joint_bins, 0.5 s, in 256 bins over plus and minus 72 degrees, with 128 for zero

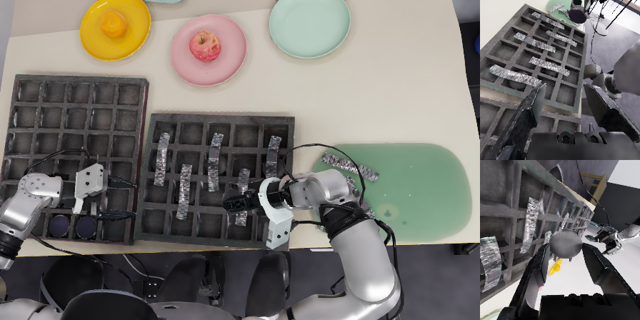R joints -85 -78 79 0 -52 -60 -20, 236 -76 124, -4 78 -62, -34 57 74, 48. L joints -68 91 -65 -6 -65 21 -66, 239 138 126, -1 -77 -63, -95 -20 26, 58. Camera 147 -203 867, 22 16 -96, 2 -99 -16

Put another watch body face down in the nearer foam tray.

124 116 128 108 125 128 145 115 126 141 125 124 142 139 122 181
